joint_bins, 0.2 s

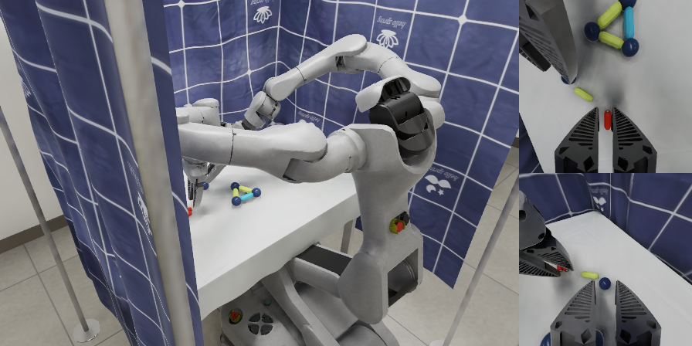R joints 35 -24 -118 -98 113 -28 -14, 567 134 62, 35 49 -80, 82 -57 1, 47. L joints -41 56 122 -121 -16 50 -61, 499 241 43, 14 8 -99, -97 19 -13, 31. Camera -465 763 889, 63 -53 -56, -65 -76 0

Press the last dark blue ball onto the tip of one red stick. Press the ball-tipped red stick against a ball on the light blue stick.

120 135 126 138 124 132 130 101 131 132 132 133 132 120 131 65
